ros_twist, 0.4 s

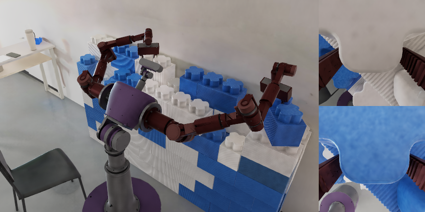R 696 -645 1127, 43 -5 -90, -11 -99 0, 77. L 729 381 1082, 30 31 -90, 71 -71 -1, 78. Base. Camera -783 -1002 2030, 63 53 -56, 64 -77 0

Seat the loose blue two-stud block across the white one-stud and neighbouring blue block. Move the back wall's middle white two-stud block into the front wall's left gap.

right_twist: {linear: {x: 0.000, y: 0.000, z: 0.000}, angular: {x: 0.00, y: 0.00, z: 0.00}}
right_gripper: {position: 0.078}
left_twist: {linear: {x: 0.005, y: 0.005, z: -0.013}, angular: {x: 0.00, y: 0.00, z: 0.00}}
left_gripper: {position: 0.077}
cmd_vel: {linear: {x: 0.000, y: 0.000}, angular: {z: 0.000}}
